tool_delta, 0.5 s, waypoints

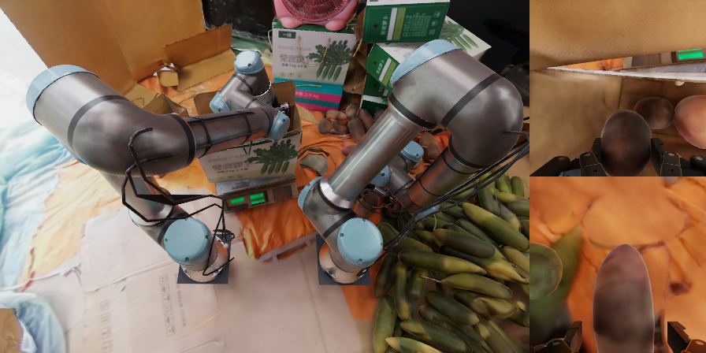R 412 1067 455, -14 98 -15, -74 -1 67, 87. L 26 816 645, 27 96 4, -95 27 -16, 54. Camera 1128, -2 88 47, 100 2 0

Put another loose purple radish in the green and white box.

R502500507500500500501 L501501505500500500460
